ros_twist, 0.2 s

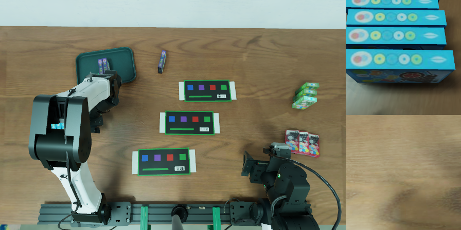R 175 -255 102, 77 -4 -64, -6 -100 0, 90. L 312 355 47, -15 74 -66, 97 23 4, 90. Camera 65 32 799, 33 -1 -94, 0 -100 1

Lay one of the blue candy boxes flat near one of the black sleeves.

right_twist: {linear: {x: 0.000, y: 0.000, z: 0.000}, angular: {x: 0.00, y: 0.00, z: 0.00}}
right_gripper: {position: 0.090}
left_twist: {linear: {x: -0.001, y: 0.006, z: -0.027}, angular: {x: 0.00, y: 0.00, z: 0.00}}
left_gripper: {position: 0.090}
